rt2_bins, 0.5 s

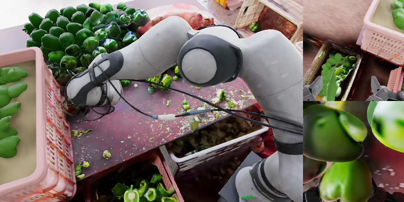R 753 -87 393, 39 48 -79, -88 -6 -47, 78. L 347 447 754, 48 1 -88, -1 -100 -2, 89. Camera 155 -11 1138, 41 -40 -82, -69 -73 1

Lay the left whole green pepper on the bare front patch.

0 111 121 148 128 128 128 145 128 128 128 128 128 128 0
